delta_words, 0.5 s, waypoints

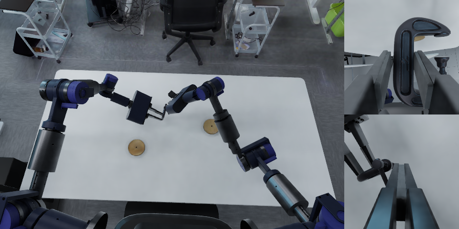R 7 1042 571, -39 86 33, 63 -1 78, 0. L -47 1124 534, 86 48 -17, 25 -11 96, 23. Camera 1236, 1 90 44, 100 -1 0

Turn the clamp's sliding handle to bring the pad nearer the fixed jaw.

R right 5 down 4 near 19 tipaway 0 L up 1 away 2 tipaway 0 close 23
